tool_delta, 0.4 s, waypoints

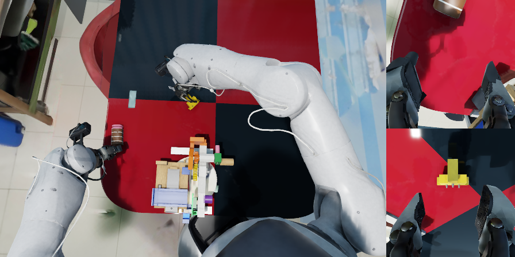R -26 899 352, -3 100 4, 70 0 72, 61. L -299 878 111, 10 96 25, 88 -21 43, 68. Camera 994, 0 97 22, 100 0 0

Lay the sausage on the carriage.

R500501502500500501499 L545511536505529547499
